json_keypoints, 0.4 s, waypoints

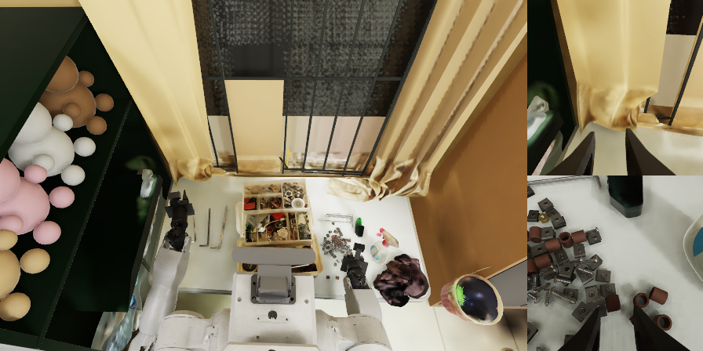R 404 -359 35, 69 -20 -69, -26 -97 1, 25. L 555 366 332, 98 14 -16, 14 -99 0, 23. Camera -89 -1 1424, 56 3 -83, 2 -100 -2
{"right": {"points": [320.1, -335.3, 118.4, 409.4, -337.0, 35.0, 397.6, -380.7, 35.6]}, "left": {"points": [437.7, 349.0, 351.8, 558.0, 344.5, 332.4, 551.8, 387.4, 332.3]}}

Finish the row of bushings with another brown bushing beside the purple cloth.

{"right": {"points": [334.7, -335.2, 103.9, 424.7, -334.6, 21.0, 412.8, -380.3, 21.3]}, "left": {"points": [437.6, 349.2, 351.5, 557.9, 344.2, 332.2, 551.8, 387.6, 332.1]}}
